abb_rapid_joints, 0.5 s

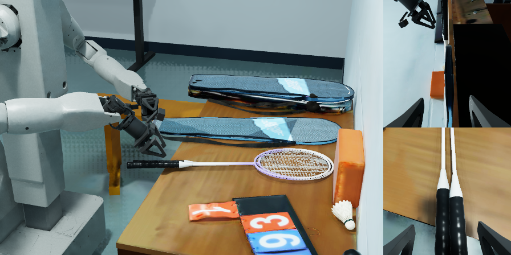R joints -49 -64 64 108 -89 -34 -28, 648 -246 69, 69 24 -69, 32 -95 -1, 69. L joints -6 50 -27 -108 -55 -26 -13, 480 126 10, 52 -85 -1, 0 1 -100, 50. Torso joints -450. Camera 1167 -1696 881, -25 87 -43, 96 28 0
T_ROB_R: MoveAbsJ [-48.9,-63.7,63.8,108.2,-88.8,-34.1,-27.5], vmax, fine, tool0;
T_ROB_R: g_MoveTo 69.1;
T_ROB_L: MoveAbsJ [-5.5,50.1,-26.7,-108.4,-55.3,-25.7,-13.0], vmax, fine, tool0;
T_ROB_L: g_MoveTo 49.7;
Set_torso [-450.0];

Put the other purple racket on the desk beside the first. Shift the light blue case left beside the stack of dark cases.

T_ROB_R: MoveAbsJ [-49.4,-65.6,62.8,110.8,-90.4,-34.6,-29.3], vmax, fine, tool0;
T_ROB_R: g_MoveTo 69.7;
T_ROB_L: MoveAbsJ [-9.0,52.2,-25.3,-110.0,-55.4,-24.7,-15.2], vmax, fine, tool0;
